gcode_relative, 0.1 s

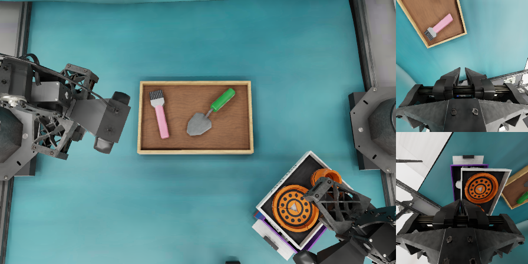R -183 -240 147, -2 -1 -100, 72 69 -2, 3. L 0 212 153, 0 -1 -100, -95 31 0, 12. Camera -128 -3 673, 20 0 -98, -2 -100 0

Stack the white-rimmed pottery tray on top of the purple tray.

T1 G91 G1 X-2.3 Y-0.4 Z-0.2 A0.0 B0.1 C0.1 S0.0
T2 G91 G1 X0.0 Y0.0 Z0.0 A0.0 B0.0 C0.0 S11.6
